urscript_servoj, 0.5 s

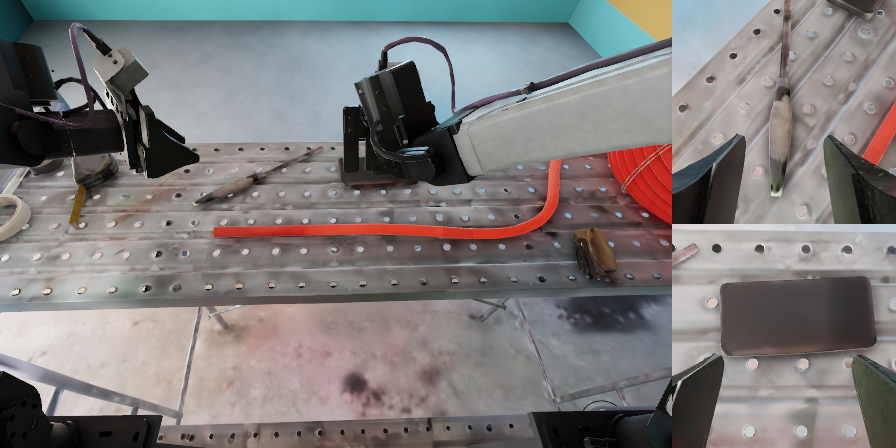R joints 40 115 69 8 33 22, 436 -68 107, 85 1 -52, 3 -100 2, 86. L joints 8 98 48 14 54 30, 409 258 147, 58 -74 -34, -78 -62 1, 52. Camera -7 24 511, 58 -2 -81, -1 -100 2
servoj([0.6954, 2.0088, 1.2104, 0.1326, 0.5681, 0.3779]) # right
rq_move(2) # right
servoj([0.1363, 1.7084, 0.8464, 0.2357, 0.9502, 0.5163]) # left
rq_move(102) # left

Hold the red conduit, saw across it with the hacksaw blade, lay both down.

servoj([0.7285, 2.1845, 1.1704, 0.3255, 0.6072, 0.4185]) # right
rq_move(0) # right
rq_move(103) # left
